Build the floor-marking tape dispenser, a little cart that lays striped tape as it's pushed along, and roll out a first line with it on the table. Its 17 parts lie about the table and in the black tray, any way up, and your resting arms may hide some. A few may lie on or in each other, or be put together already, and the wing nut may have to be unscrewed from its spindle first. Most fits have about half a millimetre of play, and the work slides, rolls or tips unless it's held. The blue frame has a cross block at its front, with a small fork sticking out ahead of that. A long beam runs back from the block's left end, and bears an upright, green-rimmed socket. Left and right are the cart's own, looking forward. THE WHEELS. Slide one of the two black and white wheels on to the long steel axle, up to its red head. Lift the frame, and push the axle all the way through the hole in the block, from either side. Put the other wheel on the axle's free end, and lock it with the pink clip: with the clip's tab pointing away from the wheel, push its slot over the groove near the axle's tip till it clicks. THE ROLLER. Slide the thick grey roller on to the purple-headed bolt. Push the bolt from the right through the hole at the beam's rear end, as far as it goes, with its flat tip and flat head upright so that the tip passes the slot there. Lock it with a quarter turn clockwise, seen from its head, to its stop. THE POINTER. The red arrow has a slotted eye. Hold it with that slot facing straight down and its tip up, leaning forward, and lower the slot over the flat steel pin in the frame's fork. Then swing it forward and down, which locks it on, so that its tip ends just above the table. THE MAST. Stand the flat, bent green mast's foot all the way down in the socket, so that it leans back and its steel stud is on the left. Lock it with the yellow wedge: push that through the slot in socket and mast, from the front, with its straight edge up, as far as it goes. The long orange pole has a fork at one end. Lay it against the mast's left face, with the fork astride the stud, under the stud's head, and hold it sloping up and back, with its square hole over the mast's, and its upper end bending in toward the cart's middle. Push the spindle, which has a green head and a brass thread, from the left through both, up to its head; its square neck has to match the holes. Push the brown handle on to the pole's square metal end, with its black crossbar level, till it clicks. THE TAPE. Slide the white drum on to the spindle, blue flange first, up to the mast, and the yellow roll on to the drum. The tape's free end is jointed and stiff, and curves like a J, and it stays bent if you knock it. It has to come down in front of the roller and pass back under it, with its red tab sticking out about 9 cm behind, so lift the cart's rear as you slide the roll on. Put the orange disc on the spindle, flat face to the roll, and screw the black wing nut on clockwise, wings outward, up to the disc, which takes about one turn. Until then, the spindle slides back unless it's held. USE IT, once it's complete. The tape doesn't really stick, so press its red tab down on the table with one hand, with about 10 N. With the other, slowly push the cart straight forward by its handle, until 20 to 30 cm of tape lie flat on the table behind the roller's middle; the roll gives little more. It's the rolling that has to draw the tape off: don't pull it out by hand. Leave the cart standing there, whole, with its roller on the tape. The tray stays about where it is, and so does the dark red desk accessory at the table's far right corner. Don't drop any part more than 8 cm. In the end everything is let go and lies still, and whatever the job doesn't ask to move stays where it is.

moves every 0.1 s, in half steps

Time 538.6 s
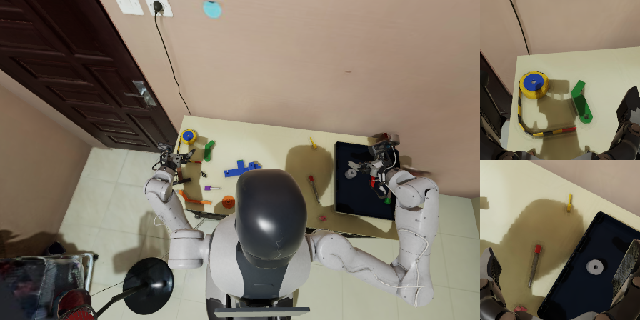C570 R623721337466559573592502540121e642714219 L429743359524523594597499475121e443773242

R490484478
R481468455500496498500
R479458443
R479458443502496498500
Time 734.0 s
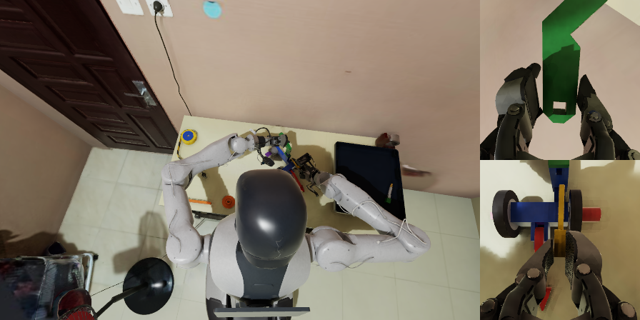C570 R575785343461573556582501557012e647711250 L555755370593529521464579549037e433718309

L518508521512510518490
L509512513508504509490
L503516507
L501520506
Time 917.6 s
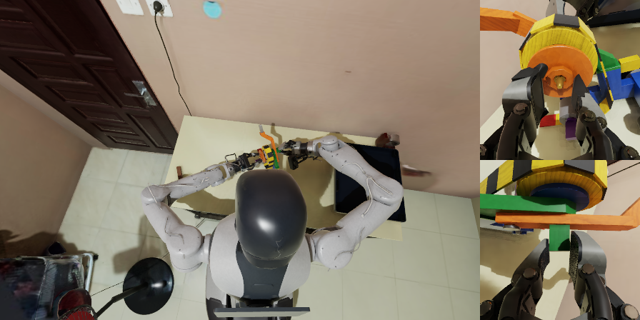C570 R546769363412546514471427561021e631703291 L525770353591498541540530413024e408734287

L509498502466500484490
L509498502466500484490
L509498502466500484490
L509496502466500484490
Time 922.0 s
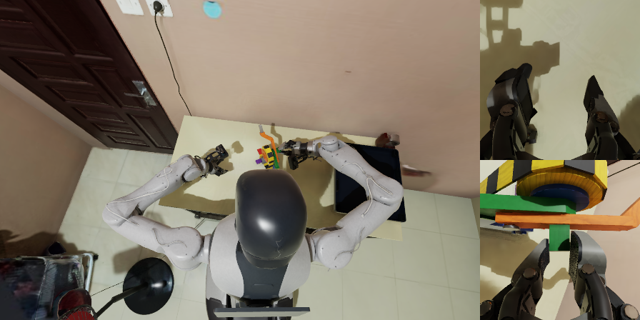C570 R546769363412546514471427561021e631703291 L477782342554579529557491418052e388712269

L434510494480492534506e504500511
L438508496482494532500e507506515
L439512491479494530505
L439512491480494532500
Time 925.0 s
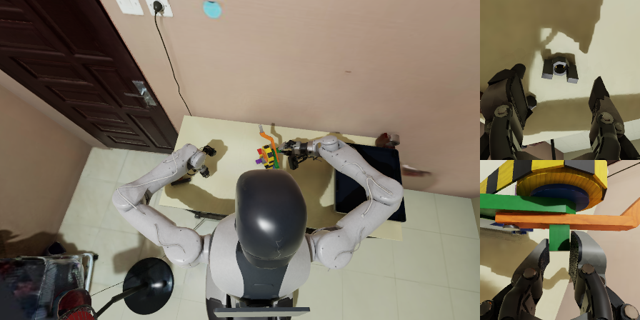C570 R546769363412546514471427561021e631703291 L446798338503600499582497443063e395709282

L498520500500496502500
L500510500
L500512498
L500514498
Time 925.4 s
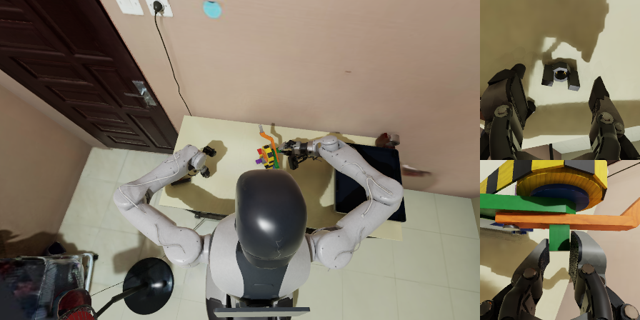C570 R546769363412546514471427561021e631703291 L446801338502600500583498444063e396709283

L500518498
L500516498
L500514498
L500508498498500500460
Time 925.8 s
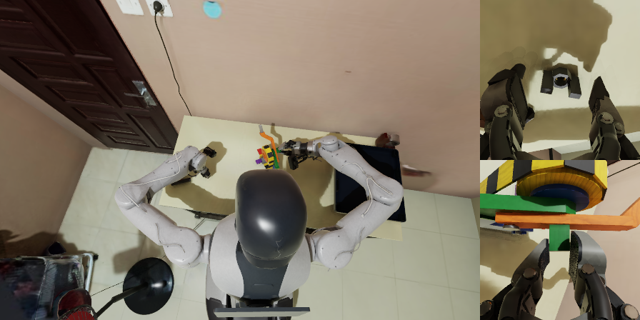C570 R546769363412546514471427561021e631703291 L446803338502600499583498445057e396710284

L500504498498500500460e503492504
L500502498500500500460e501490504
L500502498500502500460
L500500498500502500460
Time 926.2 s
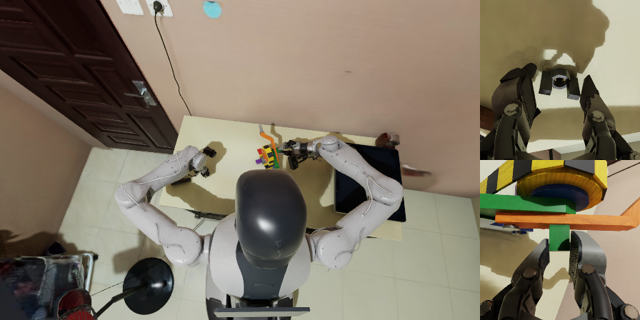C570 R546769363412546514471427561021e631703291 L446804338502600499583498444044e396709284

L499500496500500500460
hold
hold
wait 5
L502468502
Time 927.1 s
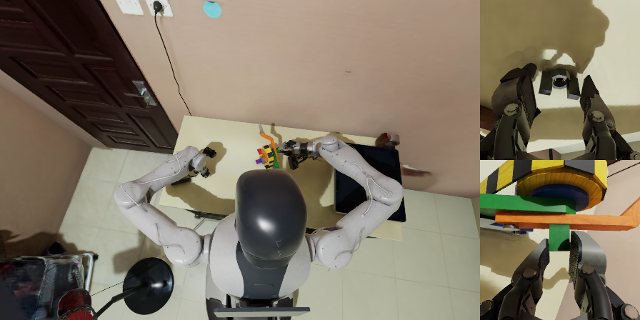C570 R546769363412546514471427561021e631703291 L446803337502600499583498445044e396709284

L502434502498500498490
L520430510495490487490
L535446512490480478490
L539468511487476474490
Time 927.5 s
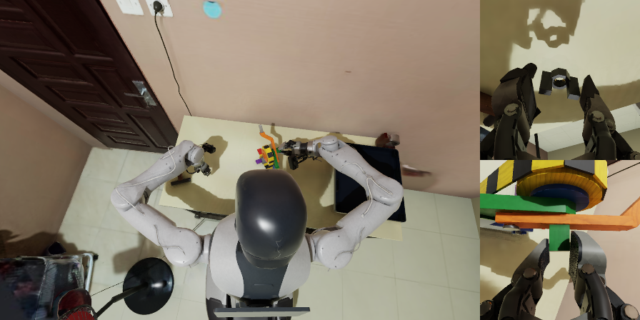C570 R546769363412546514471427561021e631703291 L451792338513599493587485453044e395706283

L539480513487474474490
L540488509486474472490
L542488508486476472490
L540486509485476472490
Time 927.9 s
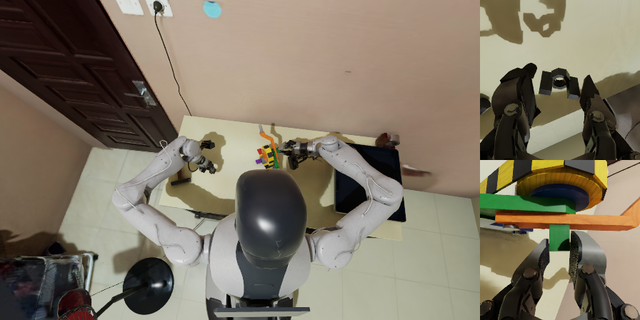C570 R546769363412546514471427561021e631703291 L458789339532594488589466469044e396708283

L542486508485476472490
L542488508485474474490
L542488506485476474490
L542488508486476472490
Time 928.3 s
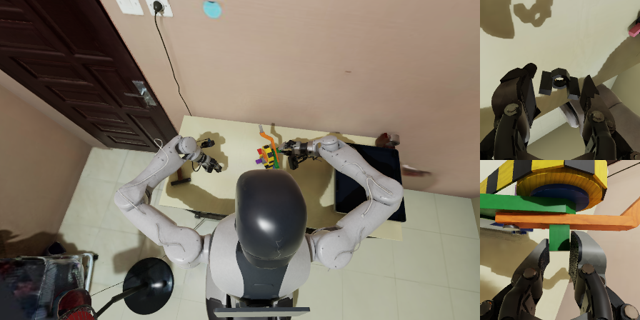C570 R546769363412546514471427561021e631703291 L467786340551584485584447490044e396711283

L540488509486474472490
L540488507485476472490
L538488507485476472490
L538488509485474472490
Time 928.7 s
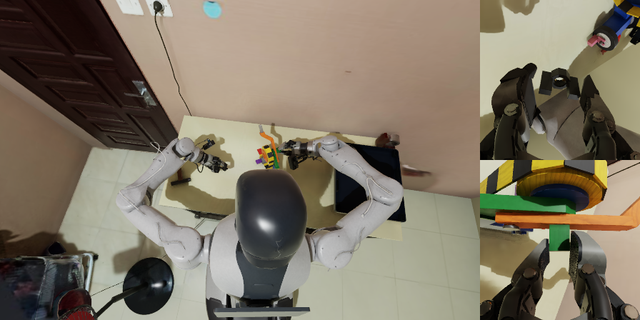C570 R546769363412546514471427561021e631703291 L476783341570570488571431510044e396715282

L540488507485476472490
L538488507485476474490
L538488507485474474490
L540486505485476472490
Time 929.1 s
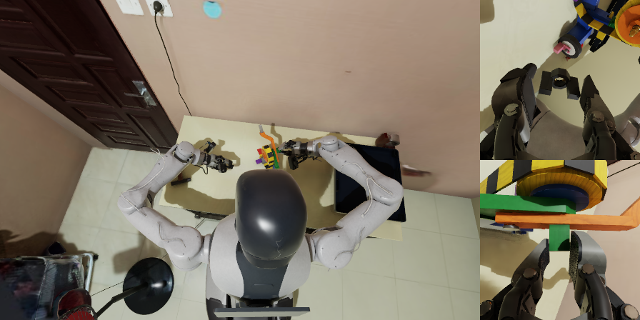C570 R546769363412546514471427561021e631703291 L484780343584555496553421530044e396719280

L541488502485476472490
L542488504485476472490
L541486502485476472490
L542486504486476472490
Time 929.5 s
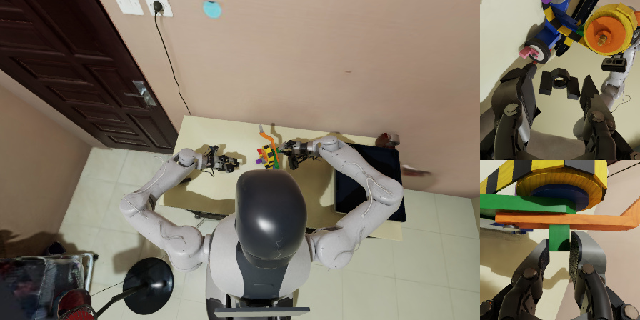C570 R546769363412546514471427561021e631703291 L492777345593537507530417547044e395724277

L543486502486478470490
L543488502484478470490
L543486502485476472490
L543486502485476472490
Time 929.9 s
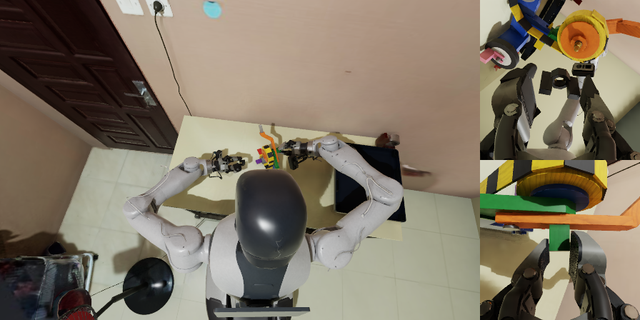C570 R546769363412546514471427561021e631703291 L501773347596517523500419559044e397730274

L545484502484478470490
L547486503484478470490
L544486504487478474490
L531492500491488483490e514534487
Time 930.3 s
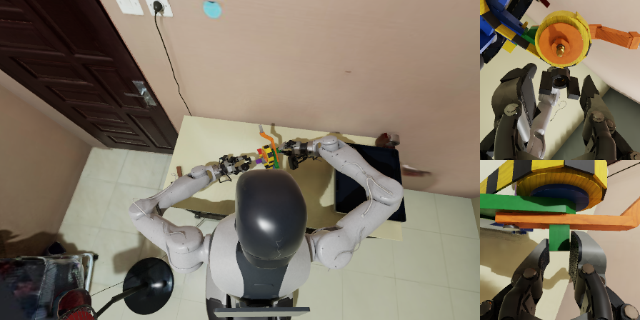C570 R546769363412546514471427561021e631703291 L509771348593503537477428565044e399737272

L525494501494496491490e513526493
L520494508499496494490
L520496508
L518498509500498498490
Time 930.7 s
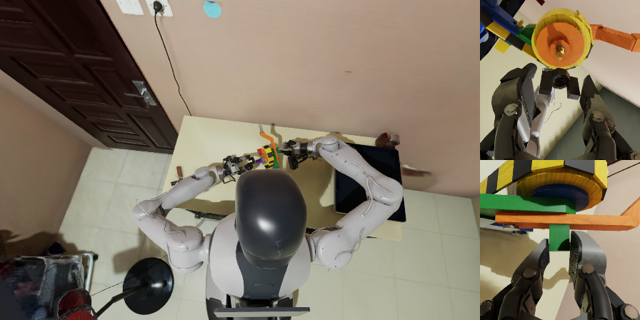C570 R546769363412546514471427561021e631703291 L513770348592501538473430566044e401740272

L516498509498498498490
L514496510499496496490
L514496510
L514498508
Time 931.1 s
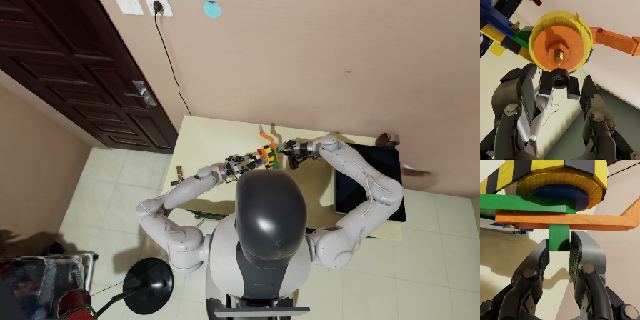C570 R546769363412546514471427561021e631703291 L515770349592500540471430566044e403742273

L507498505
L503498504
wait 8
L503502504500498498490
L507506505500496498490
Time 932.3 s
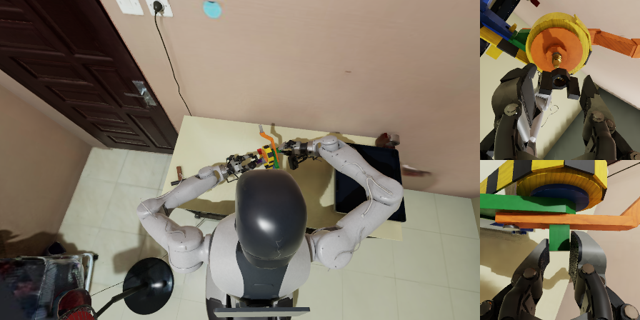C570 R546769363412546514471427562021e631703291 L517770351591498541470430565044e404743274

L511508504500496498490
L513508504500496500490
L513506504
L515504501
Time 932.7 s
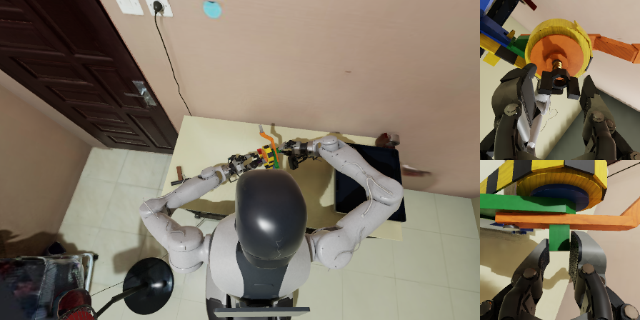C570 R546769363412546514471427562021e631703291 L519771352590498543468430564044e406744275

L510504500
L511502502
L513500504
L511498502
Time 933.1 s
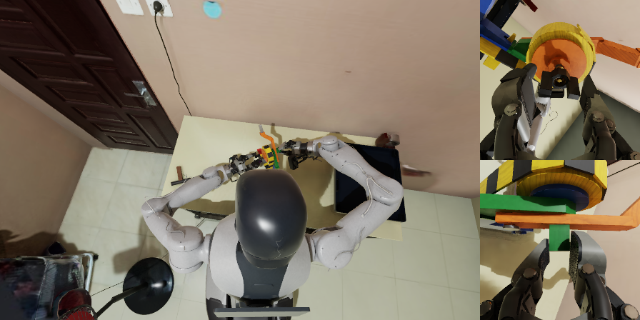C570 R546769363412546514471427562021e631703291 L521771353590499543468430564044e407745276

L504498499
hold
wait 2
L506500501
L511500504
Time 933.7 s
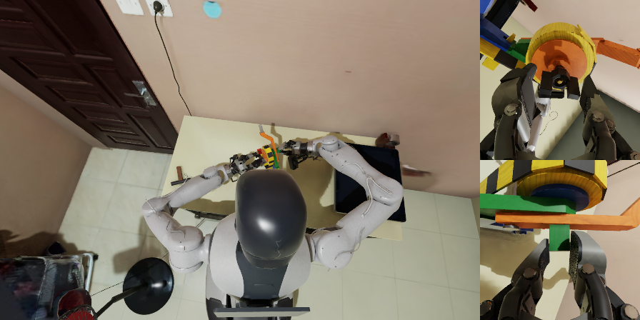C570 R546769363412546514471427562021e631703291 L522771353590498543468430564044e408745276

L509500502
L504500499
hold
hold
L502500500513500506490
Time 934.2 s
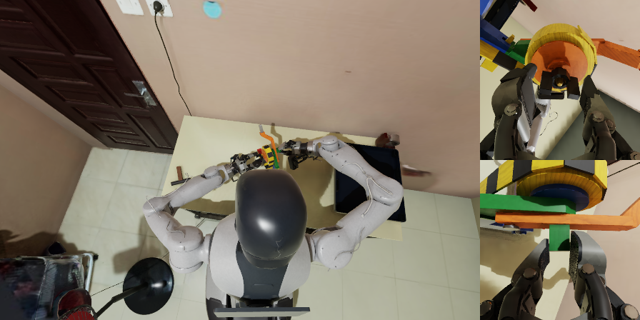C570 R546769363412546514471427562021e631703291 L522771353590498543468430564044e409746276

L502498500527500513490
L502498500534500516490
L502498500534500516490
L502498500532500516490
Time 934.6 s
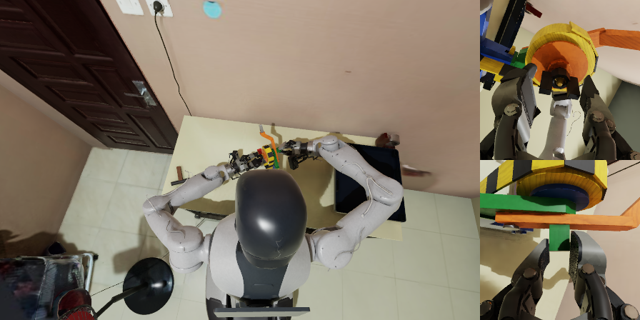C570 R546769363413546514471427561021e631703291 L523771353590498543477413544044e409745278

L502498500532500516490
L500496500533498514490
L502496498533498514490e501504496
L502498498534500516490
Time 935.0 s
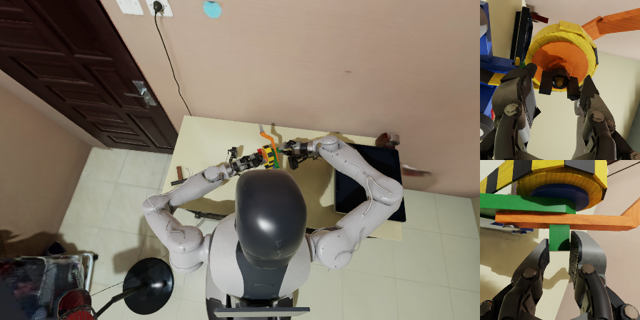C570 R546769363413546514471427562021e631703291 L523771354590498544486404524044e408744278

L502496500531500514490
L502496500531500514490
L502496500534500516490
L502496498534500516490
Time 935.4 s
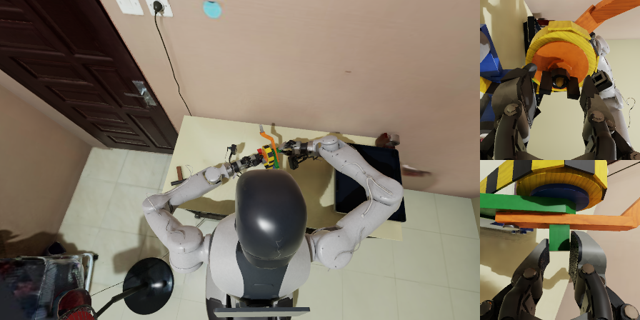C570 R546769363413546514471427562021e631703291 L523770354590498543499400496044e408743279

L502496498534498516490
L502496498534498516490
L502496498533500514490
L502496498531500514490e501506496
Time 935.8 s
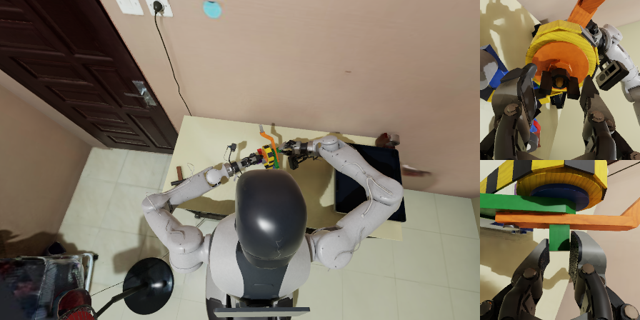C570 R546769363413546514471427562021e631703291 L523770353590497544511405472044e408742279

L502498498532500516490e501508494
L504496499533498514490
L504498499533498514490
L504498499531500514490
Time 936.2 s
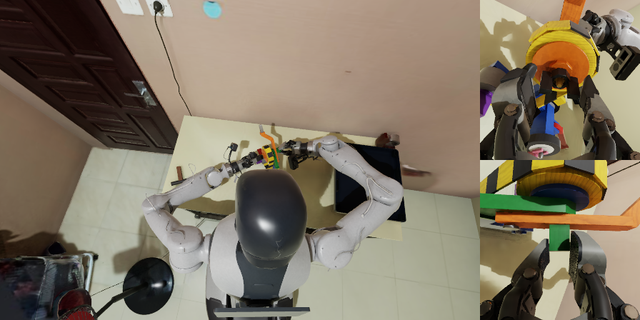C570 R546769363413546514471427562021e631703291 L523769353590497544520415452044e408743279

L504496497532500516490
L502496498534498516490
L502496498533498514490
L502498498533500514490
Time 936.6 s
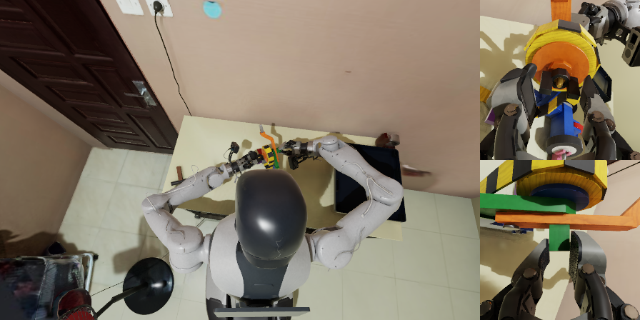C570 R546770363413546514471427562021e631703291 L523769353590497544531434432044e408743279

L502498498534500516490
L502498498532500516490
L504498497532498516490e501506494
L504498497534498516490e500508492
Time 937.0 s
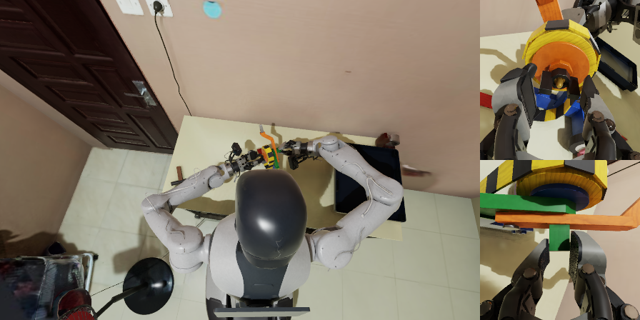C570 R546770363413546514471427562021e631703291 L524769353590497543538457418044e408742279

L502498498533498514490
L502498498531500514490
L504498497531500514490
L504498497534500516490
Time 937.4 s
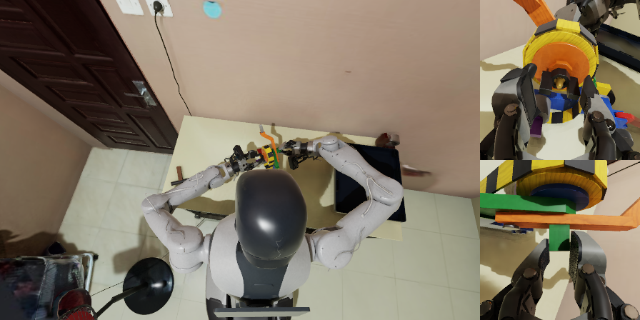C570 R546770363413546514471427562021e631703291 L524769352590497543542483411044e408743279

L504498497534498516490
L502498498533498514490
L501498496533500514490
L501500496534500516490
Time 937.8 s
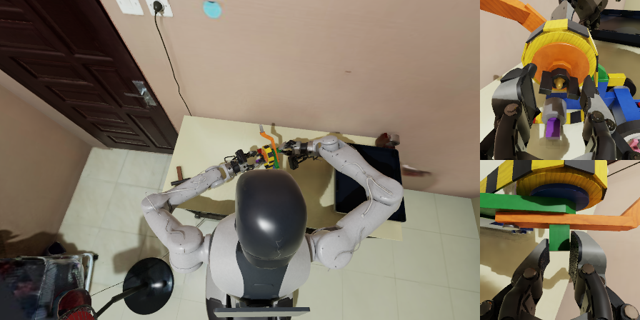C570 R546770363413546514471427562021e631703291 L524769352590496543543510410044e408742279

L502500498534500516490e501504496
L502498498518500509490e501508494
hold
hold
